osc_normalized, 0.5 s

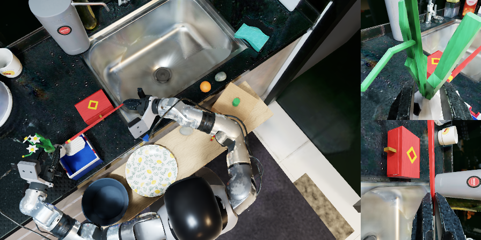R 392 97 150, 50 77 -38, 45 14 88, 4. L 318 345 169, 88 -46 -15, -46 -89 2, 26. Camera 4 45 1070, 29 -10 -95, -33 -95 0

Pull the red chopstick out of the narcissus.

[0.025, -0.221, -0.071, -0.026, 0.110, -0.024, 1.00, -0.205, -0.167, 0.044, -0.002, -0.005, -0.005, 1.00]
